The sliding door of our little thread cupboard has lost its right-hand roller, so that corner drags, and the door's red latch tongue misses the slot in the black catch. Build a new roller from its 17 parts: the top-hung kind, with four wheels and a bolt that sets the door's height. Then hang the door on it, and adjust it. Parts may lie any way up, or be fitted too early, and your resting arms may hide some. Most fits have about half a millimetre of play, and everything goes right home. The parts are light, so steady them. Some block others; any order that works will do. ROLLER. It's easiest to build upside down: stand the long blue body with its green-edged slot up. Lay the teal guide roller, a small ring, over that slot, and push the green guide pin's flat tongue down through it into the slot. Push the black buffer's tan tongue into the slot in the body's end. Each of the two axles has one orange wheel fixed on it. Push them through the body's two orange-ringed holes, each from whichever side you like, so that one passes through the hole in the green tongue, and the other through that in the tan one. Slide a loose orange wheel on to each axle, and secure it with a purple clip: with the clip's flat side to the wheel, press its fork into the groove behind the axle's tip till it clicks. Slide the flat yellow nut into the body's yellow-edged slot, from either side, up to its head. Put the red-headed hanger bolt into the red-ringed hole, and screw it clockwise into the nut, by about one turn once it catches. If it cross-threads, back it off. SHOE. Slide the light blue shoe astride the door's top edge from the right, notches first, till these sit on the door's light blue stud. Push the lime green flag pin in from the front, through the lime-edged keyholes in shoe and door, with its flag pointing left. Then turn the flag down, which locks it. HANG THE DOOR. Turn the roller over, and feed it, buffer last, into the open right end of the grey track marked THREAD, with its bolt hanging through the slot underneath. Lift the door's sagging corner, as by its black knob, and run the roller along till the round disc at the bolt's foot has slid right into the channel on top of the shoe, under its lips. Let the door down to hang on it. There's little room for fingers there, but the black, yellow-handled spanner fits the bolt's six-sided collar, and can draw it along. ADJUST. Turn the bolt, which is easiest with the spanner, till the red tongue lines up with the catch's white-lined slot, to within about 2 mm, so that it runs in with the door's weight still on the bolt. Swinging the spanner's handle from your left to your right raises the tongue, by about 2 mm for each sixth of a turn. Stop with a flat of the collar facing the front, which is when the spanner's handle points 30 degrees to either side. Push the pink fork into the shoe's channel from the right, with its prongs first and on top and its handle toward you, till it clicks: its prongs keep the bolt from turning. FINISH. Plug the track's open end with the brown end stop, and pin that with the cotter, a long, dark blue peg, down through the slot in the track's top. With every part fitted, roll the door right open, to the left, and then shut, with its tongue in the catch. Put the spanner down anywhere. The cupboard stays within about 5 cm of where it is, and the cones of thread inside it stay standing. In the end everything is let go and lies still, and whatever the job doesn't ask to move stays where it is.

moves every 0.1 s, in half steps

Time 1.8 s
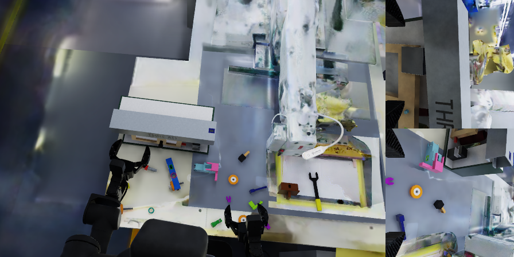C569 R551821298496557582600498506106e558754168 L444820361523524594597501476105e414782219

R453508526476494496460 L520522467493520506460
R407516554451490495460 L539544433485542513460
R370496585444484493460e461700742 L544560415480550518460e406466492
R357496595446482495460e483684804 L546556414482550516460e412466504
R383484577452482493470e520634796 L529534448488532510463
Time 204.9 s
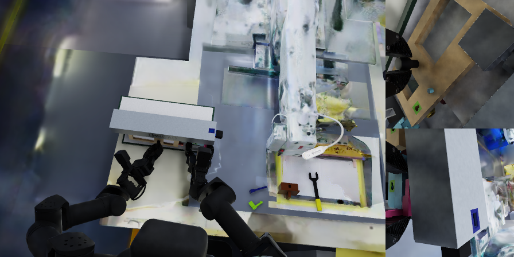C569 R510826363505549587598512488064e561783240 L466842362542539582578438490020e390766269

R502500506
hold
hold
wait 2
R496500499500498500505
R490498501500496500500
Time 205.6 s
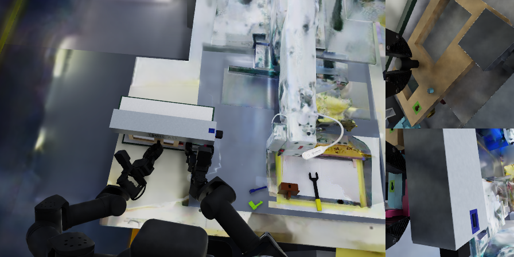C569 R510826363504549587599512489064e561783241 L466842362542539582578438491020e390766269

R487498499499494498500
R487496499499494498500
R488496501e511494516
R490498501e509494516
R488498503
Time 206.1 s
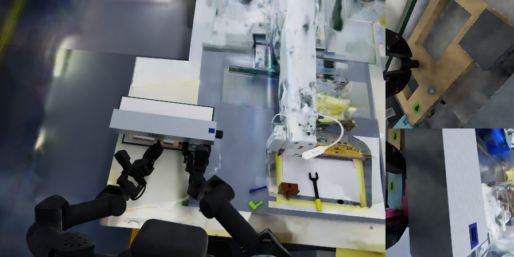C569 R506825363501549587599512492064e562782244 L466842362542539582578438491020e390766269

R488498501
R486498502
R490498501
hold
Re509496508
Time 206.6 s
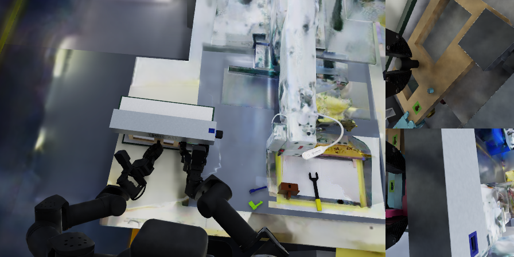C569 R504825363501549587599512491064e561782244 L466842362542539582578438491020e390766269

Re509496508
hold
hold
hold
R500504500
R498506501501502498500
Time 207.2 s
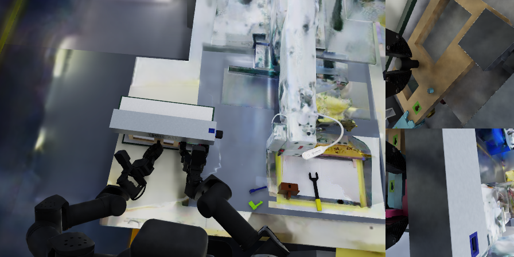C569 R504825363502549587599511491064e561782246 L466842362542539582578438491020e390766269

R486502502
R472498504
R466496504
R466494504e490496524
R466494504e491494527
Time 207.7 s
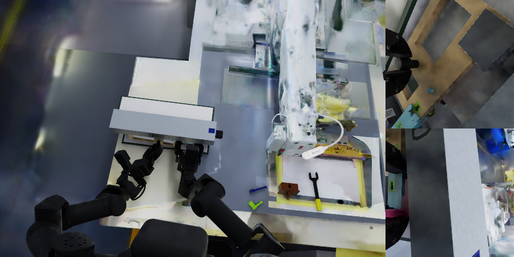C569 R498825364503549587599511490064e557782248 L465842362542540582578438491020e390766269

R464494506
R466496504
R466496504
R466496504
R466494504e487492527
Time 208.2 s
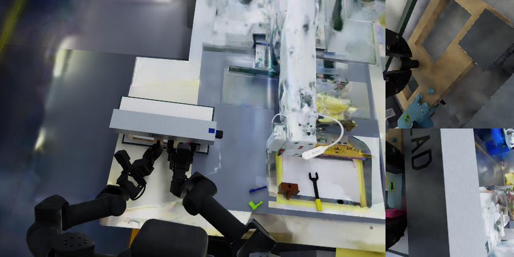C569 R491824365503549587599511490064e552781252 L465842362542540582578438491020e390766269

R468494503e491490527
R470494504
R478496502
R480496502
R482498501
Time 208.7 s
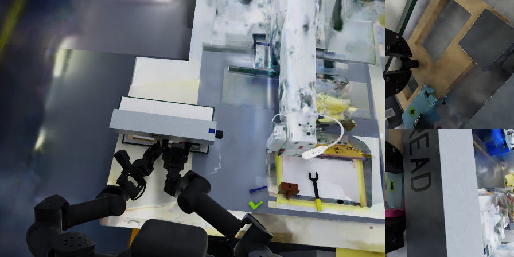C569 R485824366503549587599510491064e550780256 L465842362542540582578438491020e390766269

R480498502e498490523
R482496501e501488527
R486496502
R492498502
R494498500
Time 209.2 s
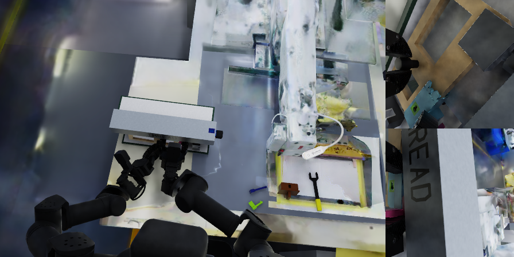C569 R483823366503549587599510490064e549779259 L465842362542540582578438491020e390766269

R498498499
R500500500
hold
Re509494510
Re509494510
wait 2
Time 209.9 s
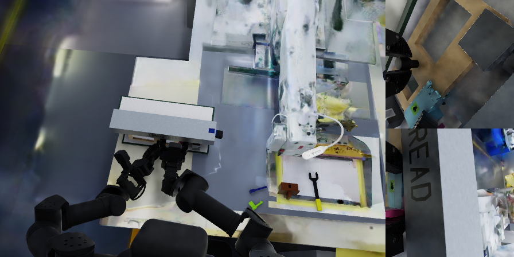C569 R483824366503549587599511491064e550778260 L465842362542540582578438491020e390766269

hold
R500498500500498500514
R500498500500498500509
R500500500500500500507
hold
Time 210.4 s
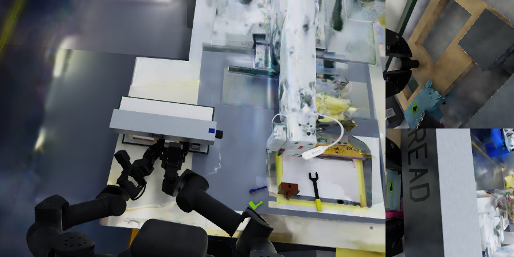C569 R483823366502548587599511491073e551778260 L465842362542539582578438491020e390766269

hold
hold
hold
R502484472
R507470444
R550470434499494504500
